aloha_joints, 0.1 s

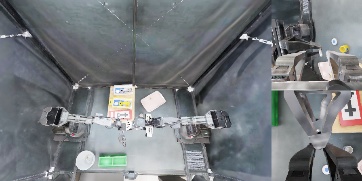R joints 1 -12 26 -1 39 1, -3 -54 207, 0 60 -80, 100 -1 0, 9. L joints 0 -3 25 6 13 85, -5 -34 223, -1 -82 -58, 1 58 -82, 43. Camera -164 1 1135, 44 -2 -90, 1 -100 3
[-0.003, -0.050, 0.434, 0.104, 0.226, 1.478, 0.69, 0.025, -0.216, 0.451, -0.022, 0.677, 0.026, 0.15]

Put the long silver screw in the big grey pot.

[-0.006, -0.038, 0.427, 0.134, 0.243, 1.440, 0.00, 0.024, -0.217, 0.452, -0.021, 0.677, 0.025, 0.00]
